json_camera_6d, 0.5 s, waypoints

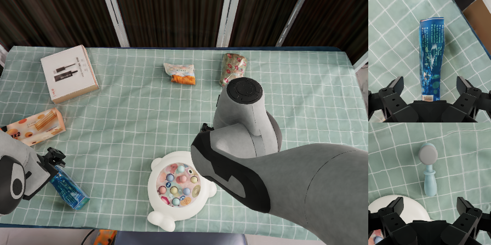R 117 66 802, 0 39 92, 97 24 -10, 85. L -396 158 762, 0 40 92, -64 70 -31, 85. Camera 873, 0 -40 -92
{"right": {"position": [0.117, 0.066, 0.802], "rotation": [0.257, -0.889, 0.380, 0.966, 0.236, -0.102], "gripper": 0.085}, "left": {"position": [-0.396, 0.158, 0.762], "rotation": [0.766, 0.591, -0.252, -0.643, 0.703, -0.305], "gripper": 0.085}}

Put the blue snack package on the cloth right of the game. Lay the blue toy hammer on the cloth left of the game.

{"right": {"position": [0.120, 0.061, 0.804], "rotation": [0.225, -0.893, 0.391, 0.974, 0.205, -0.091], "gripper": 0.085}, "left": {"position": [-0.400, 0.160, 0.762], "rotation": [0.768, 0.588, -0.256, -0.641, 0.703, -0.308], "gripper": 0.085}}
